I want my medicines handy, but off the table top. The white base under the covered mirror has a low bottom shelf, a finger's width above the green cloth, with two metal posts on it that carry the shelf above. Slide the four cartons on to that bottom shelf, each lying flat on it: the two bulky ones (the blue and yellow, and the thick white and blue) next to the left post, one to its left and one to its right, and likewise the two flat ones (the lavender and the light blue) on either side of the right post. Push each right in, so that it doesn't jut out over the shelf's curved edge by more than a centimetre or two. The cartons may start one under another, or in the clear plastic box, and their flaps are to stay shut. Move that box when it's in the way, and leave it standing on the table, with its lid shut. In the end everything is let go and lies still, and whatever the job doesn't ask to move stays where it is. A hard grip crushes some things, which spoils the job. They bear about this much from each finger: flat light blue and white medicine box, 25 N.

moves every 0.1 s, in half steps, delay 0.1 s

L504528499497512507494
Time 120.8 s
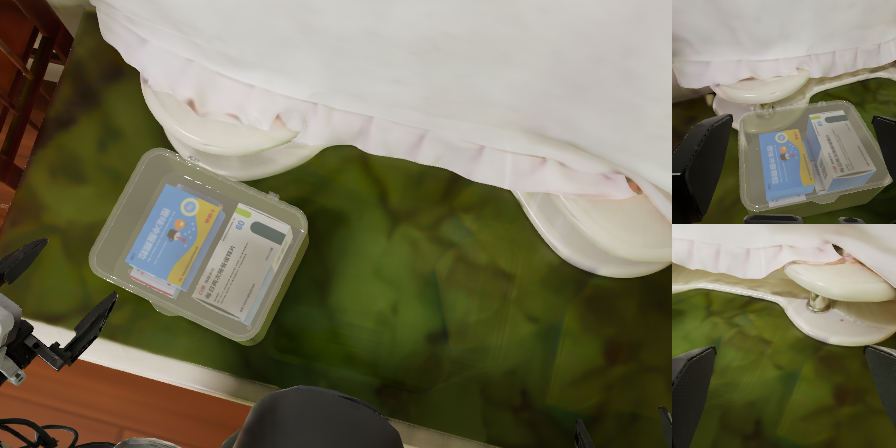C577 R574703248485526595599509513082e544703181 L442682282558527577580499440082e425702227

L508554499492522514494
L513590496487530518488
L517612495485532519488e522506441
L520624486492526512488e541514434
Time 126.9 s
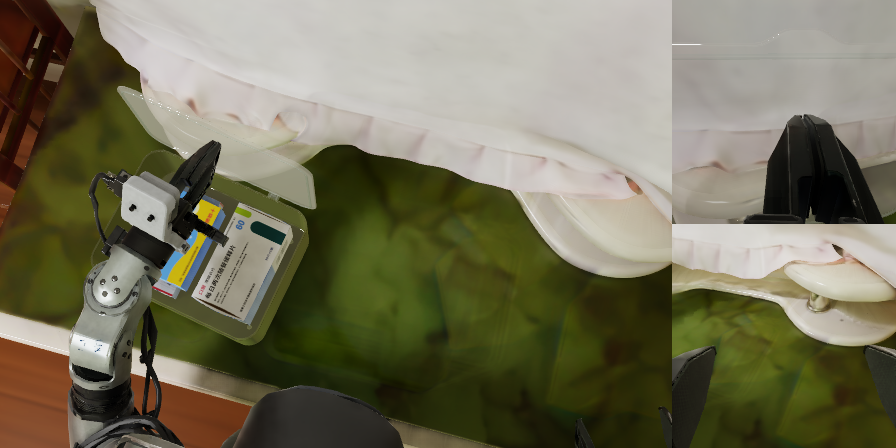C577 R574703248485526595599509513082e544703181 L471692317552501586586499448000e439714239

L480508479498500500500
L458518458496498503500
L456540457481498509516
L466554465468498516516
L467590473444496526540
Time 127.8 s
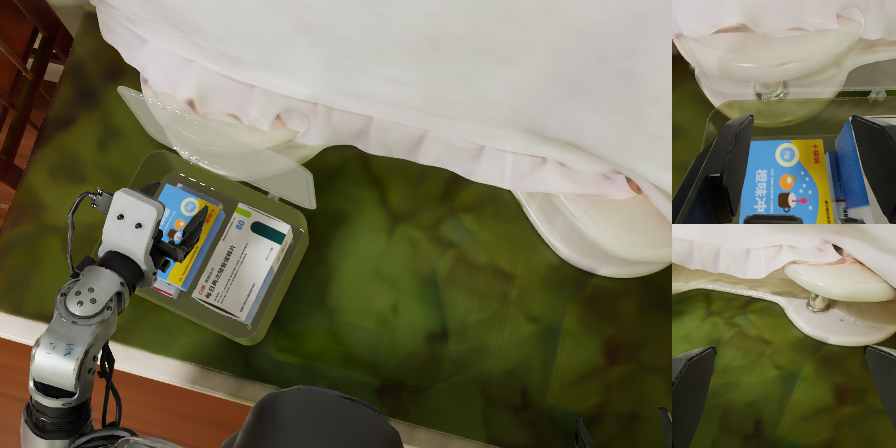C577 R574703248485526595599509513082e544703181 L458715308539551576589500455062e430708236

L478584475451494521514
L489548482471498511507e488484514
L494524487485500505500e486484502
L501508494494500499500
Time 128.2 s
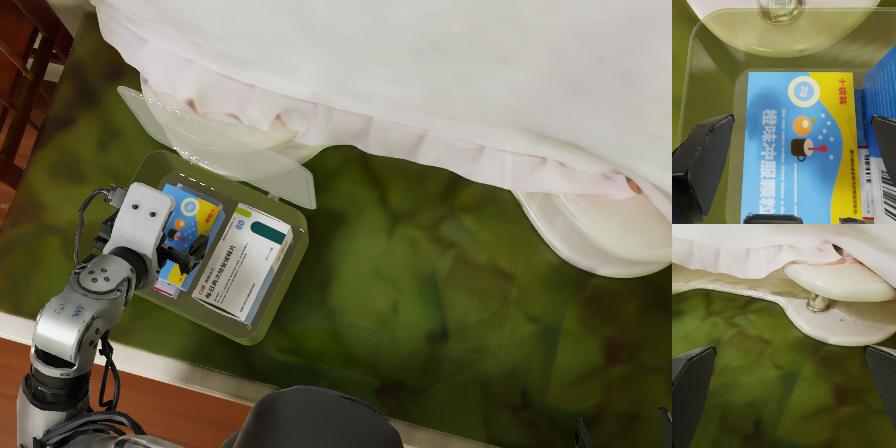C577 R574703248485526595599509513082e544703181 L454728305529573562590501457080e429706241

L504502497
hold
hold
hold
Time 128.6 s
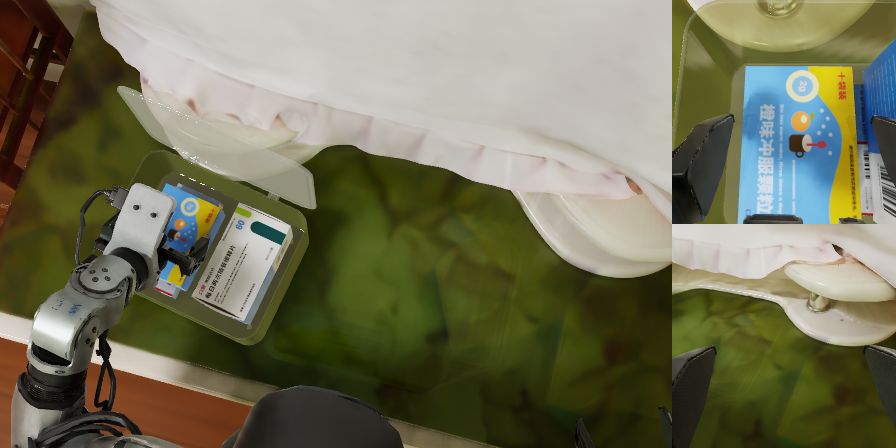C577 R574703248485526595599509513082e544703181 L454728305529574561590500457080e428705241

hold
hold
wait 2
L501514506
L502526510
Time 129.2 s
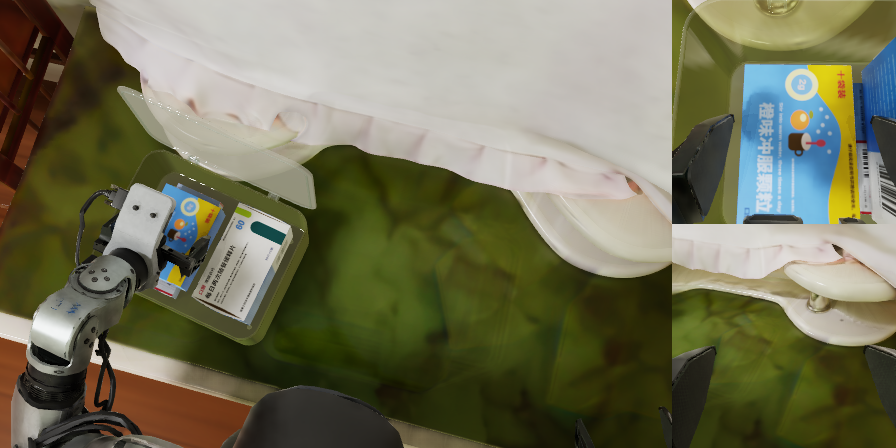C577 R574703248485526595599509513082e544703181 L454729304529574560591499458080e428705241

L500534510
L499534506
L499534504
L501530504e496498487
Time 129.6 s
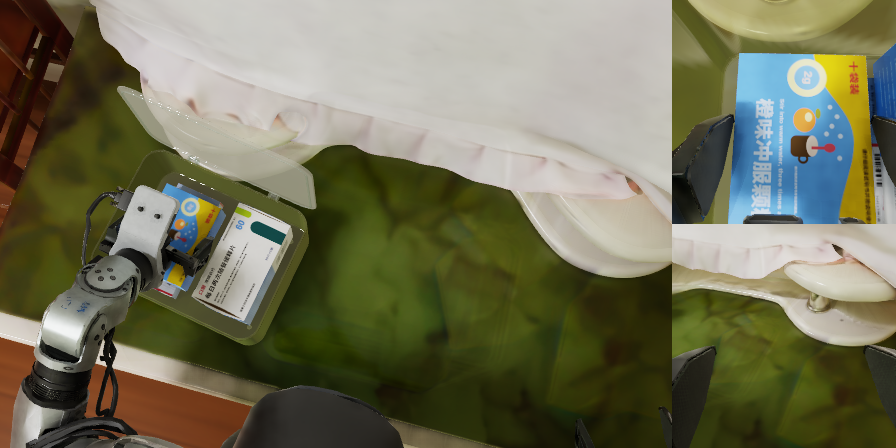C577 R574703248485526595599509513082e544703181 L454734305529575560591498458080e428705239

L499518504502500500491
L500506502502502500491
L500500502502502500482
L500498502500502502484
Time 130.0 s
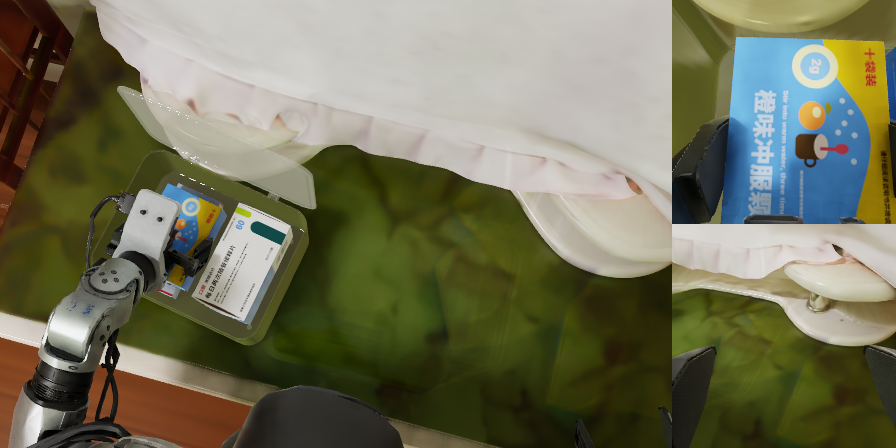C577 R574703248485526595599509513082e544703181 L454738305530574560591498458073e428705238

L500498502500502502488
L498498502500502502491
L498474500504500499491
L498450500508500497490
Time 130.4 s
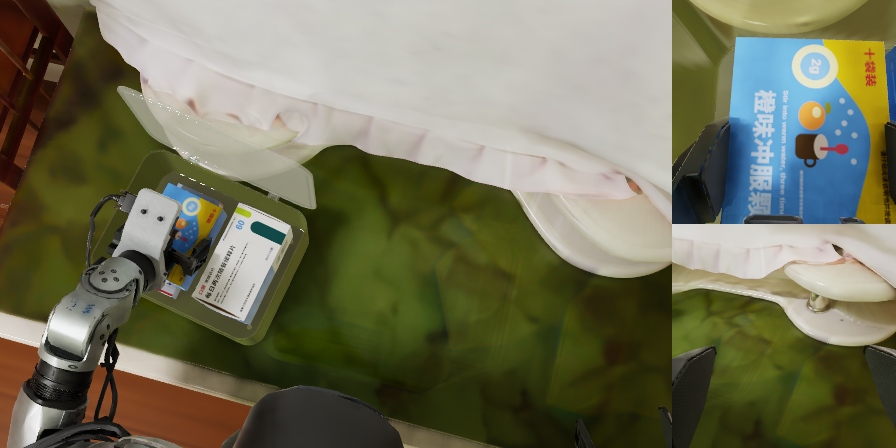C577 R574703248485526595599509513082e544703181 L454737305530574560591498458071e427704238

L500428498513502492490
L499420496514504489490
L494408499518504485490
L490398502521502480490
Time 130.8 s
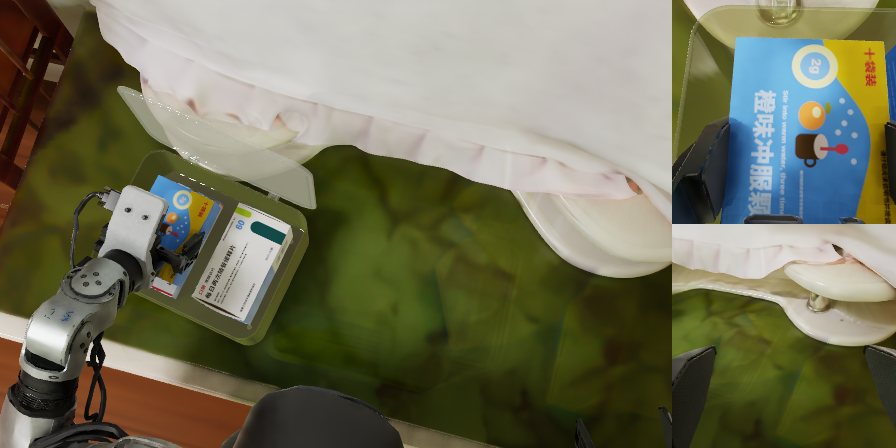C577 R574703248485526595599509513082e544703181 L453726305534569564590496457071e426703237

L458404515524500486490
L433414526525500494490e468454481
L396440544525496502490
L374460556525490504490
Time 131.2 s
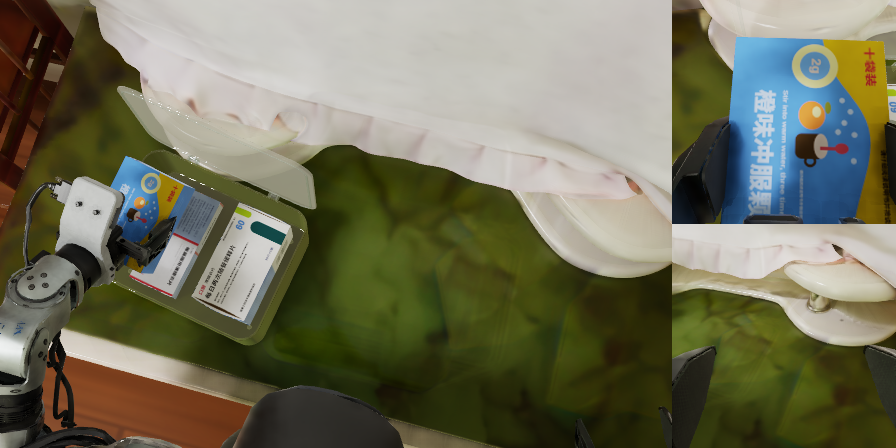C577 R574703248485526595599509513082e544703181 L446712307539559571589495455071e422697236

L370500557516486509490
L375532552509486515490
L401580539490482512490
L422608528479476506490
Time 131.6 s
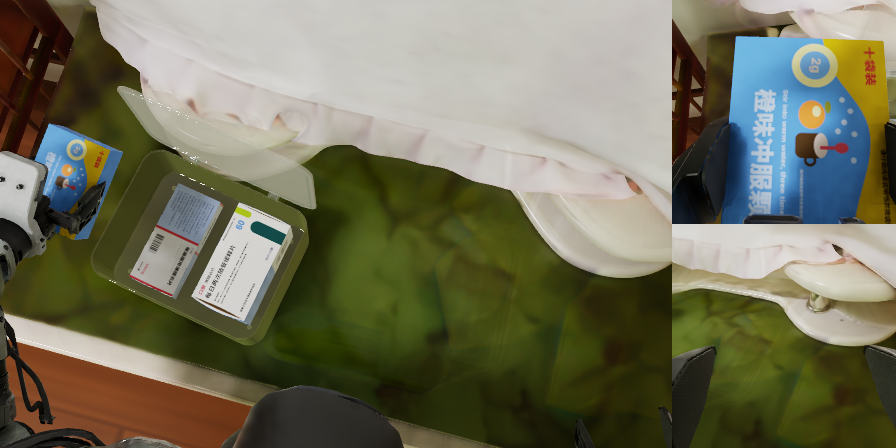C577 R574703248485526595599509513082e544703181 L425713317532554578592501462071e420693237

L445622513466478504490
L456622504461482507490
L469602497467488510490
L477578494475492510490
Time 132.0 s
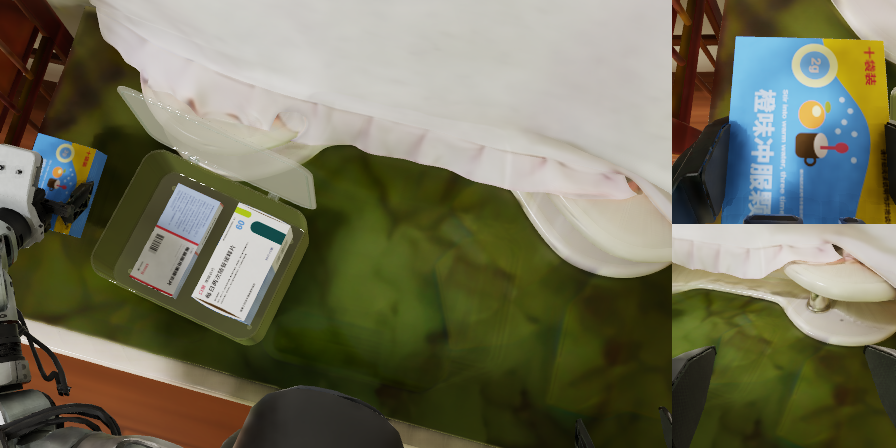C577 R574703248485526595599509513082e544703181 L417733320522568570596497473071e423695245

L485556494487498506490
L491548495492500503490
L495528497498500502514
L498508500500500502511
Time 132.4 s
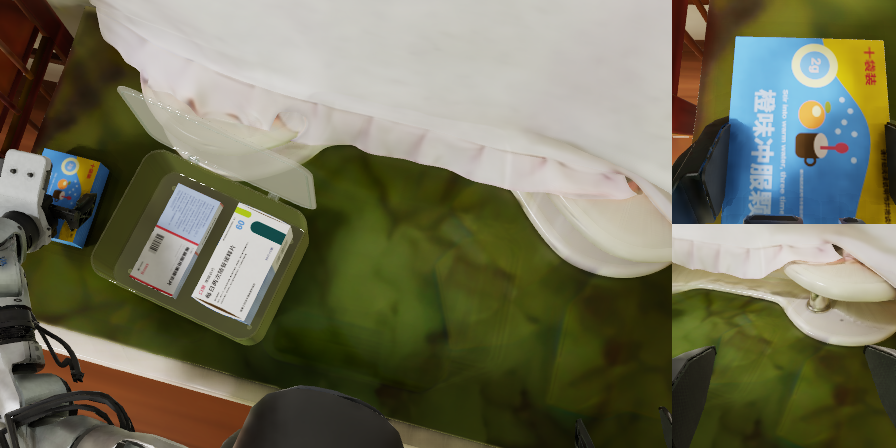C577 R574703248485526595599509513082e544703181 L414743319519574564597497476072e425696249

L498498502502500502507
hold
L498476502
L498454502
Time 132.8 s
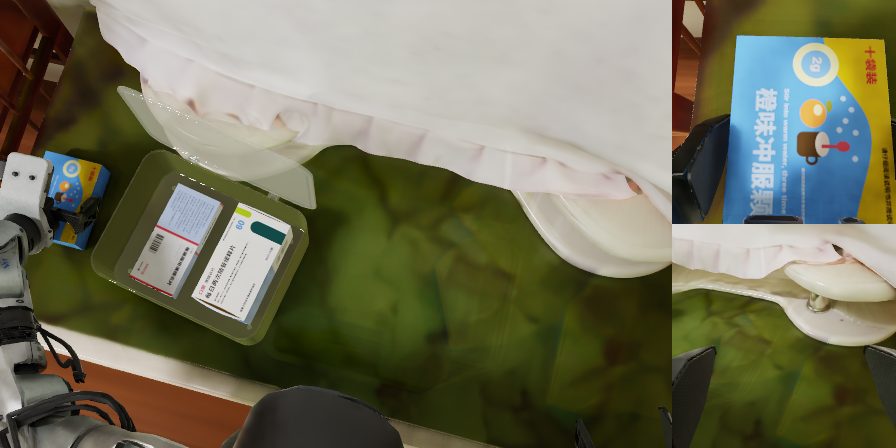C577 R574703248485526595599509513082e544703181 L414744319518574565597498475080e425696249

L500440500
L504432501
L524430500513498494500
L542428499524498488500
